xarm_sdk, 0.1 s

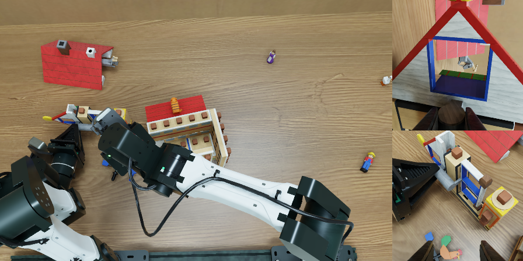R 277 213 184, 52 55 -66, 72 -69 -1, 33. L 344 349 72, 97 -9 -24, 24 -3 97, 19. Camera 34 36 906, 34 -1 -94, -3 -100 0
right.set_servo_cartesian([277.0, 212.6, 184.3, -179.0, -49.0, 45.4])
right.set_gripper_position(310)
left.set_servo_cartesian([343.6, 349.2, 71.7, 103.8, -0.5, 84.4])
left.set_gripper_position(173)

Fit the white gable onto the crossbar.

right.set_servo_cartesian([277.0, 212.6, 184.2, -178.9, -48.9, 45.4])
right.set_gripper_position(309)
left.set_servo_cartesian([345.7, 348.9, 65.2, 103.6, -0.3, 84.0])
left.set_gripper_position(0)
